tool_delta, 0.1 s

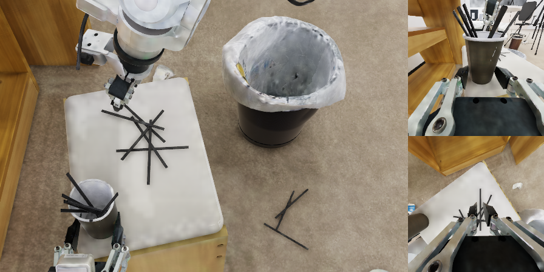R -138 662 459, -30 95 11, 37 1 93, 14. L -154 682 268, 0 23 97, 100 0 0, 56. Camera 1138, 0 86 52, 100 0 0

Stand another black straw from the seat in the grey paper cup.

R502502502499499500501 L500500500500500500495
